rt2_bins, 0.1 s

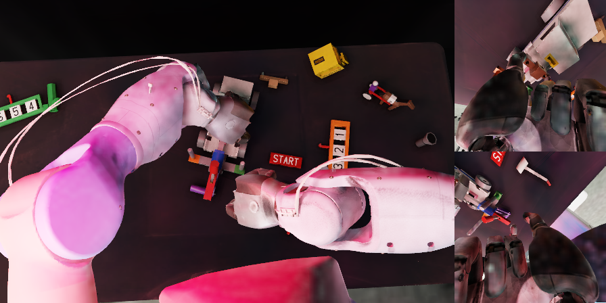R 294 -37 172, 24 -7 -97, -39 -92 -3, 28, tips -52 -70 199, -48 -106 199, -28 -75 101, -8 -76 93, 11 -84 84. L 486 -2 79, 37 -5 -93, -34 -93 -9, 65, tips -56 58 198, -56 138 198, -28 79 97, -7 80 91, 12 87 82. Camera 240 24 946, 20 -2 -98, -11 -99 0

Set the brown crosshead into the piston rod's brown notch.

0 128 128 128 128 128 128 175 128 128 128 128 128 128 128 128 128 128 128 128 128 128 128 128 128 128 128 128 128 194 128 128 128 128 128 128 128 128 128 128 128 128 128 128 128
